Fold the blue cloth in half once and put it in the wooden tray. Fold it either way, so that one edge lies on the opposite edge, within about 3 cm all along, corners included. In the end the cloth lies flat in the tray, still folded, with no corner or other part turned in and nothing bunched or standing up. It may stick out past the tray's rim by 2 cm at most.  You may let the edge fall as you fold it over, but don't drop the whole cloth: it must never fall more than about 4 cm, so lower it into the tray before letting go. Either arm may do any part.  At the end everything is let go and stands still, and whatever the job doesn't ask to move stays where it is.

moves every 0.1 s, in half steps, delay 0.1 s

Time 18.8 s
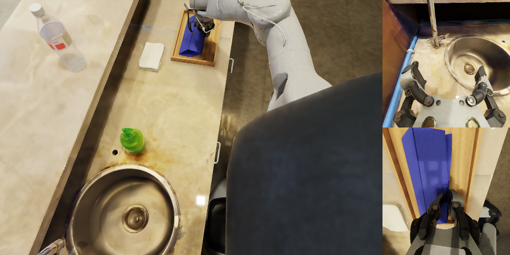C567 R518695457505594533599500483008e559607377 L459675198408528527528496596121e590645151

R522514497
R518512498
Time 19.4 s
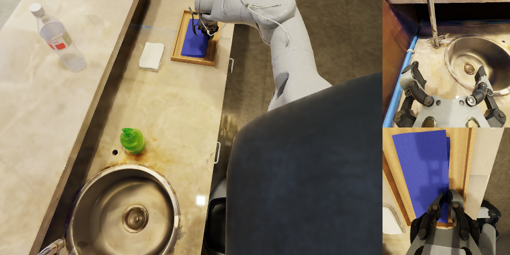C567 R522697456505594533599501483008e562607377 L459675198408528527528496596121e590645151

R516508498
R512506499
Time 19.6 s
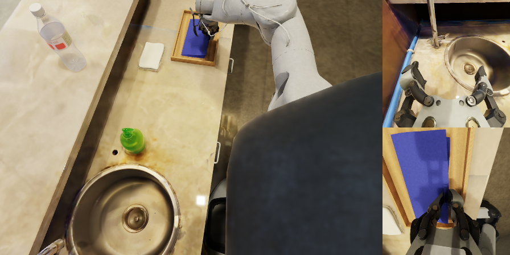C567 R523698456505594533599500483008e563607377 L459675198408528527528496596121e590645151

R508504500
R506502501
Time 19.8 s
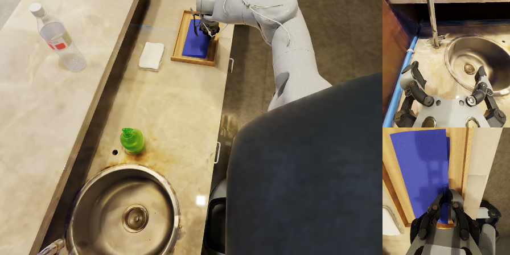C567 R523698456505594533599500483008e563607377 L459675198408528527528496596121e590645151

R506502501
R506502501
R504502501
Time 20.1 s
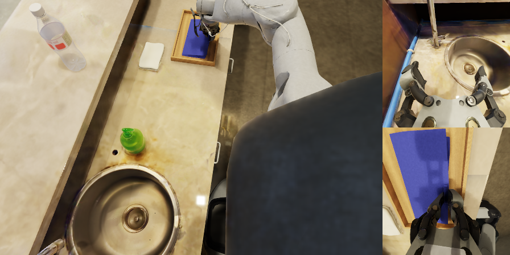C567 R524699456505594533599500483008e563607377 L459675198408528527528496596121e590645151

R504502501
hold
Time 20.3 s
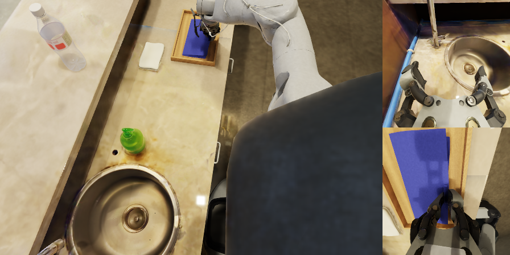C567 R524699456506594533599500483008e563607377 L459675198408528527528496596121e590645151

hold
hold
R504500501500500500522
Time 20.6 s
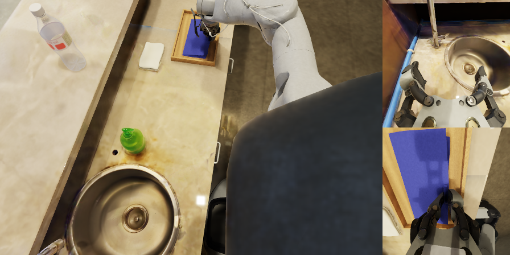C567 R524699456506594533599500483008e563607377 L459675198408528527528496596121e590645151

R508500500500500500522
R510494498500500500518
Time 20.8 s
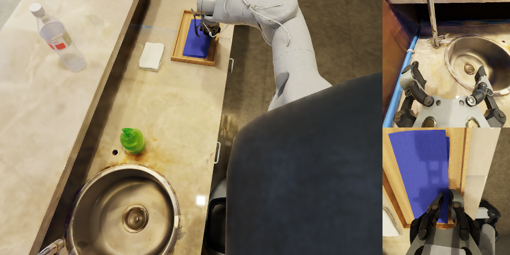C567 R525699456506594533599500483019e564607377 L459675198408528527528496596121e590645151

R507488496
R512458491500494502500
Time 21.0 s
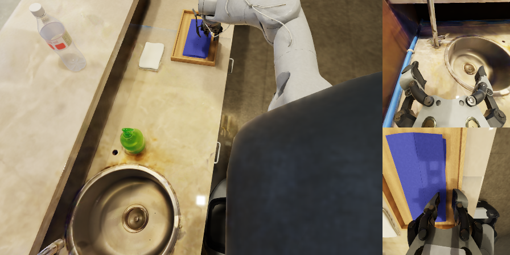C567 R526698456507594534599499483029e566607377 L459675198408528527528496596121e590645151

R520430487500488502500
R534418476498480509500
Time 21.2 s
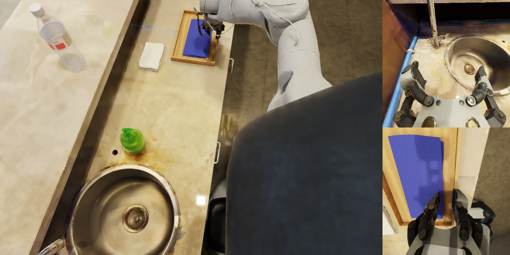C567 R529693455507594535599497487029e571608377 L459675198408528527528496596121e590645151

R550416466497472507500e617530464
R570422454499470504500e623532452
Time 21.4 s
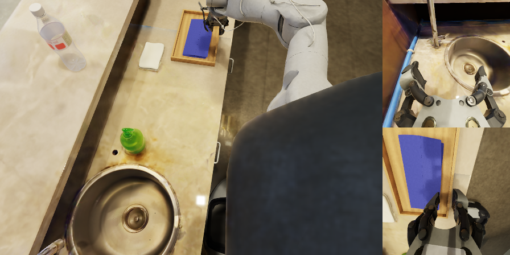C567 R532685453503594534600498497029e582609374 L459675198408528527528496596121e590645151

R567430444499470506500
R544458466501484504500
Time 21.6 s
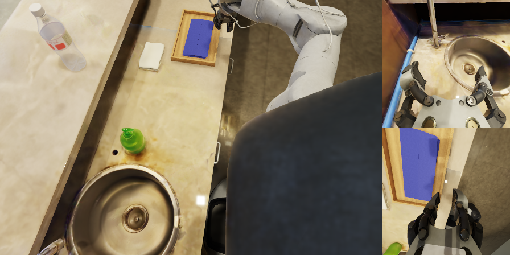C567 R539678448498594534600499508029e593612370 L459675198408528527528496596121e590645151

R522486489
hold
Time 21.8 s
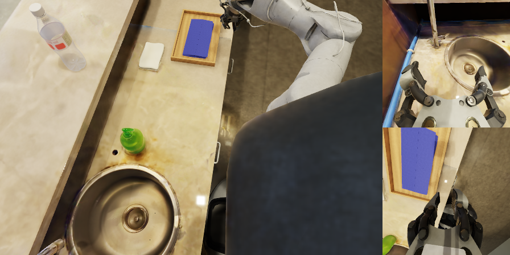C567 R543675445496594534599500512029e599612366 L459675198408528527528496596121e590645151

hold
hold
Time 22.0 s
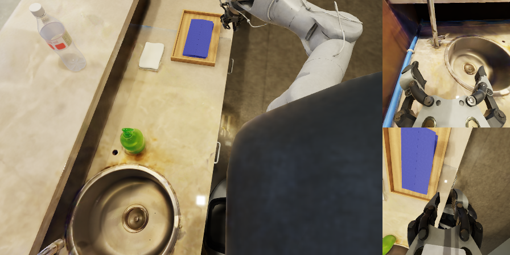C567 R543674445496594534599500513029e599612366 L459675198408528527528496596121e590645151

hold
hold
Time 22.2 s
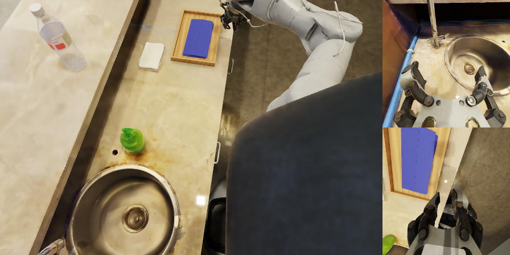C567 R543674445496594534599500513029e599612366 L459675198408528527528496596121e590645151

hold
hold
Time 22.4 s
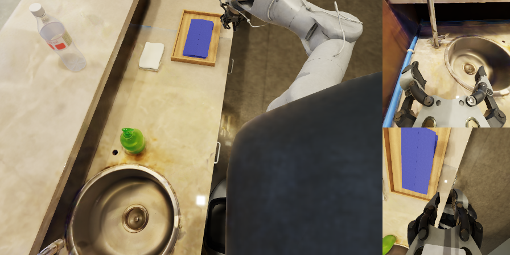C567 R543674445496594534599500513029e599612366 L459675198408528527528496596121e590645151

hold
hold
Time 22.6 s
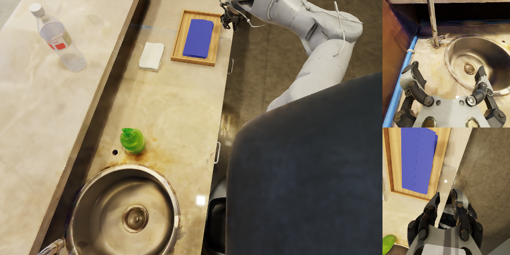C567 R543674445496594534599500513029e599612366 L459675198408528527528496596121e590645151

hold
hold
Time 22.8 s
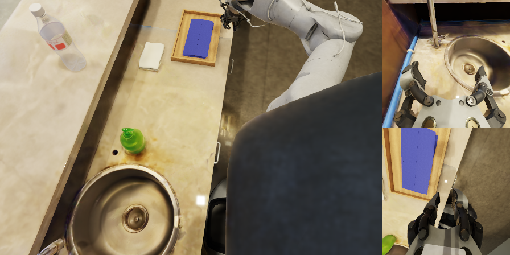C567 R543674445496594534599500513029e599612366 L459675198408528527528496596121e590645151

hold
hold
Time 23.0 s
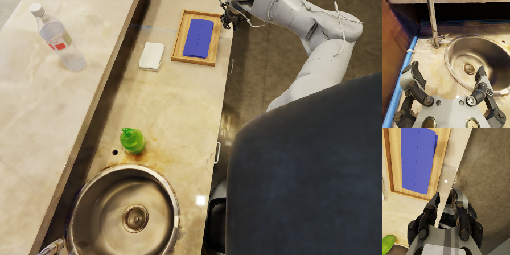C567 R543674445496594534599500513029e599612366 L459675198408528527528496596121e590645151

done
